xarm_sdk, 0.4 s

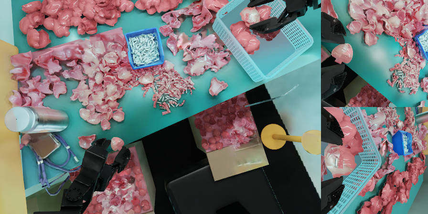R 666 -272 69, 29 74 -60, 93 -37 0, 65. L 446 319 69, 35 -39 -85, -74 -68 1, 43. Camera 452 155 752, 8 -3 -100, -40 -91 0
right.set_servo_cartesian([666.2, -272.1, 68.7, -180.0, -52.9, 68.3])
right.set_gripper_position(669)
left.set_servo_cartesian([446.4, 318.8, 69.0, 179.6, -31.5, -47.2])
left.set_gripper_position(441)

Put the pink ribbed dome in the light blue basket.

right.set_servo_cartesian([667.2, -272.4, 68.5, -180.0, -52.9, 67.8])
right.set_gripper_position(824)
left.set_servo_cartesian([451.2, 289.8, 79.8, 178.6, -32.2, -48.1])
left.set_gripper_position(304)
